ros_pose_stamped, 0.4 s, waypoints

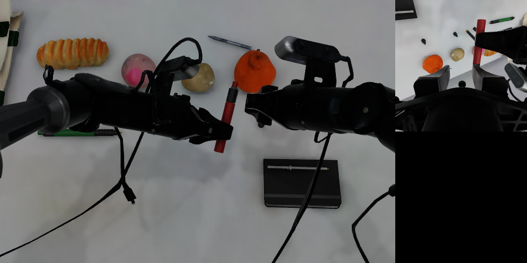R 344 -79 218, 44 47 -76, -9 87 48, 39. L 324 -13 179, 6 -83 -55, 53 49 -69, 14. Camera -1 6 841, 44 2 -90, 0 -100 -3
right_pose: {position: {x: 0.3436, y: -0.0793, z: 0.2175}, orientation: {x: 0.014, y: 0.939, z: 0.254, w: 0.233}}
right_gripper: {position: 0.0386}
left_pose: {position: {x: 0.3240, y: -0.0132, z: 0.1786}, orientation: {x: 0.232, y: 0.849, z: -0.448, w: 0.156}}
left_gripper: {position: 0.0144}

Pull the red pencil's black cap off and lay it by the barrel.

right_pose: {position: {x: 0.3435, y: -0.0733, z: 0.2335}, orientation: {x: 0.056, y: 0.927, z: 0.283, w: 0.241}}
right_gripper: {position: 0.0398}
left_pose: {position: {x: 0.3161, y: -0.0232, z: 0.1746}, orientation: {x: 0.271, y: 0.839, z: -0.445, w: 0.155}}
left_gripper: {position: 0.0000}
